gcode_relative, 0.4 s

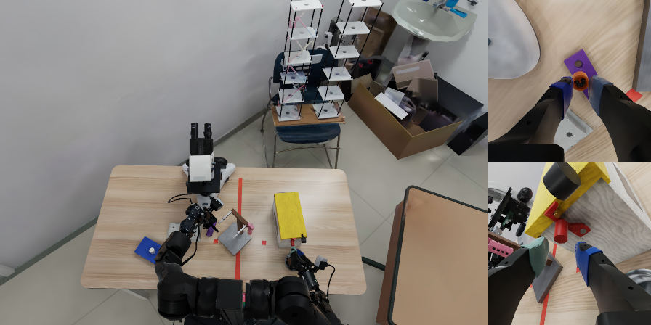R 226 -227 133, 93 31 -18, 9 -69 -72, 25. L 366 132 54, 21 -20 -96, -71 -71 -1, 15. Camera -104 -26 1325, 52 1 -85, 3 -100 1

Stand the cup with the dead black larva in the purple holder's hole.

T1 G91 G1 X0.0 Y0.0 Z0.0 A0.0 B0.0 C0.0 S26.1
T2 G91 G1 X2.1 Y-2.8 Z-9.3 A0.1 B0.6 C-0.3 S8.6
